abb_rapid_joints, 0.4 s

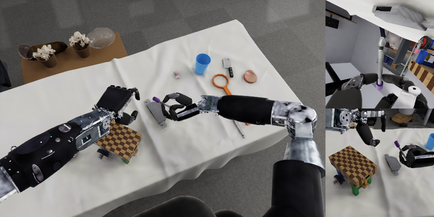R joints -67 -56 83 -80 124 28 -31, 447 -149 108, 69 72 -5, -69 64 -34, 6, tips 27 28 140, 16 56 138, 2 26 75, -14 30 76, -32 34 79. L joints -110 37 -104 -82 37 18 10, 427 -54 198, 20 -56 -80, 71 -48 52, 32, tips -16 20 141, -5 75 137, 6 33 70, 22 35 69, 39 39 69. Camera 125 -7 764, 41 -18 -89, -39 -92 1
T_ROB_R: MoveAbsJ [-67.5,-56.0,82.7,-80.2,123.6,27.7,-30.8], vmax, fine, tool0;
T_ROB_R: g_MoveTo 5.8;
T_ROB_R: Set_thumb [27.0,28.0,140.0];
T_ROB_R: Set_index [15.8,56.3,138.1];
T_ROB_R: Set_middle [1.8,26.4,74.6];
T_ROB_R: Set_ring [-14.4,29.7,76.1];
T_ROB_R: Set_little [-31.7,33.5,78.7];
T_ROB_L: MoveAbsJ [-109.9,37.1,-104.4,-81.6,37.2,17.8,9.8], vmax, fine, tool0;
T_ROB_L: g_MoveTo 32.1;
T_ROB_L: Set_thumb [-15.5,19.5,141.2];
T_ROB_L: Set_index [-5.3,75.4,136.7];
T_ROB_L: Set_middle [5.7,33.0,69.5];
T_ROB_L: Set_ring [22.1,34.6,68.6];
T_ROB_L: Set_little [38.7,38.8,69.5];

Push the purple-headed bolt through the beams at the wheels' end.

T_ROB_R: MoveAbsJ [-70.5,-48.5,82.6,-76.1,139.6,38.8,-28.0], vmax, fine, tool0;
T_ROB_R: g_MoveTo 0.0;
T_ROB_R: Set_thumb [27.0,27.7,140.1];
T_ROB_R: Set_index [15.8,56.4,138.1];
T_ROB_L: MoveAbsJ [-109.5,36.8,-104.7,-81.2,37.1,18.1,10.0], vmax, fine, tool0;
T_ROB_L: g_MoveTo 28.8;
